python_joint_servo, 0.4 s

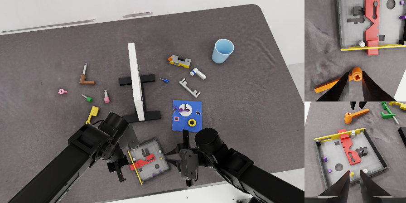R joints 33 75 25 2 -34 -42, 199 -61 60, 16 77 -62, 99 -11 12, 13. L joints -39 97 70 -62 9 37, 219 98 74, -9 -13 -99, -96 -25 12, 18. Camera 149 -6 747, 35 -4 -94, -14 -99 -1
right.servo_j([0.578, 1.311, 0.440, 0.039, -0.590, -0.726])
right.gripper.move(0.013)
left.servo_j([-0.688, 1.700, 1.213, -1.078, 0.149, 0.641])
left.gripper.move(0.018)

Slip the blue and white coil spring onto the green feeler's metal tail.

right.servo_j([0.743, 1.419, 0.779, -0.528, -0.156, -1.272])
right.gripper.move(0.022)
left.servo_j([-0.356, 1.666, 1.185, -1.034, 0.364, 1.049])
left.gripper.move(0.015)
